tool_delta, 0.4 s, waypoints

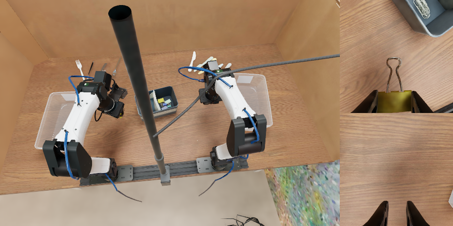R 164 801 474, -1 99 16, 100 0 10, 19. L -251 786 410, 14 98 15, 92 -8 -38, 32. Camera 965, -2 89 46, 100 2 0

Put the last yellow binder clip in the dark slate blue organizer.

R500500500500500500501 L590635541505498446495
